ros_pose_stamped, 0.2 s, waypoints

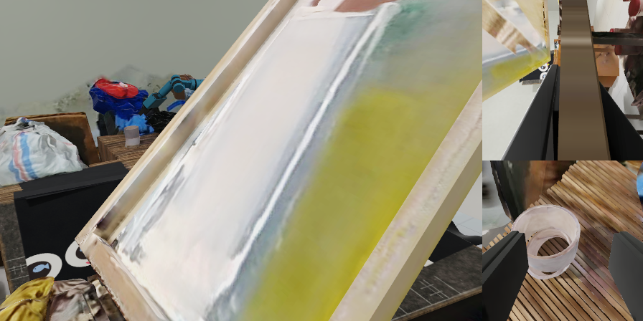R 647 -858 792, 63 -36 -69, -59 -79 -14, 46. L 20 317 734, 77 63 0, 0 0 -100, 6. Camera 940 1679 1394, -32 -88 -34, -94 34 0
right_pose: {position: {x: 0.6471, y: -0.8579, z: 0.7920}, orientation: {x: 0.863, y: -0.315, z: 0.390, w: 0.064}}
right_gripper: {position: 0.0463}
left_pose: {position: {x: 0.0196, y: 0.3171, z: 0.7338}, orientation: {x: -0.640, y: 0.302, z: -0.304, w: 0.638}}
left_gripper: {position: 0.0058}

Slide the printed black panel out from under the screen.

right_pose: {position: {x: 0.6485, y: -0.8555, z: 0.7908}, orientation: {x: 0.864, y: -0.313, z: 0.389, w: 0.061}}
right_gripper: {position: 0.0472}
left_pose: {position: {x: 0.0200, y: 0.3170, z: 0.7338}, orientation: {x: -0.641, y: 0.300, z: -0.302, w: 0.639}}
left_gripper: {position: 0.0452}
